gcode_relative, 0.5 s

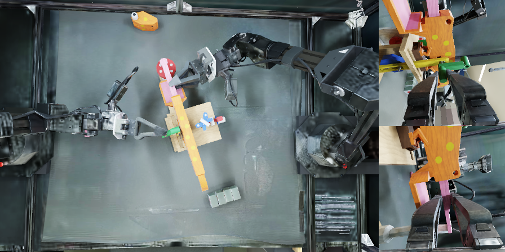R 152 12 167, -55 84 3, 14 6 99, 13. L 31 36 171, -6 -100 2, -3 2 100, 12. Camera 10 10 846, 5 -6 -100, 1 -100 6

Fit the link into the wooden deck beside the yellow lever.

T1 G91 G1 X0.0 Y0.0 Z0.0 A0.0 B0.0 C0.0 S0.0
T2 G91 G1 X-0.7 Y-1.9 Z0.1 A0.0 B0.0 C0.0 S0.0
